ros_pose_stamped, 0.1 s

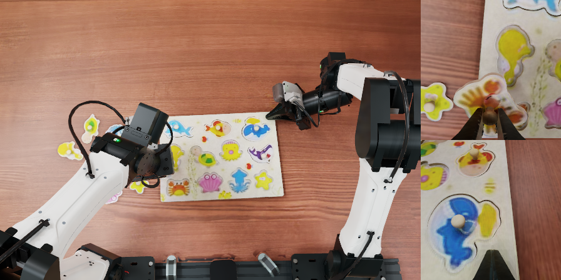R 372 -133 21, -6 83 -56, 100 2 -8, 0. L 233 143 74, 19 -11 -98, 11 -98 14, 10. Camera 12 19 880, 33 0 -94, -2 -100 -1
right_pose: {position: {x: 0.3723, y: -0.1333, z: 0.0212}, orientation: {x: -0.631, y: -0.617, z: -0.304, w: 0.360}}
right_gripper: {position: 0.0000}
left_pose: {position: {x: 0.2333, y: 0.1427, z: 0.0743}, orientation: {x: 0.992, y: 0.063, z: 0.090, w: 0.064}}
left_gripper: {position: 0.0104}

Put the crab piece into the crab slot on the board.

right_pose: {position: {x: 0.3599, y: -0.1413, z: -0.0028}, orientation: {x: -0.649, y: -0.626, z: -0.256, w: 0.349}}
left_pose: {position: {x: 0.2256, y: 0.1328, z: 0.0682}, orientation: {x: 0.985, y: 0.140, z: 0.077, w: 0.072}}
left_gripper: {position: 0.0000}
